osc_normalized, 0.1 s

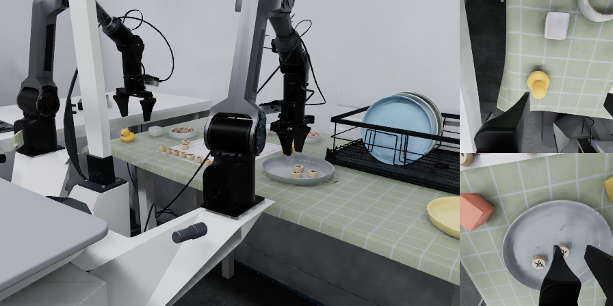R 365 -235 58, 0 -1 -100, 96 -29 0, 38. L 324 301 91, 0 0 -100, -4 -100 0, 99. Camera -567 -676 372, 79 54 -30, 57 -82 0

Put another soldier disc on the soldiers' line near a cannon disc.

[0.003, -0.036, -0.013, 0.006, 0.005, -0.005, 0.23, 0.000, 0.000, 0.000, 0.000, 0.000, 0.000, -0.99]
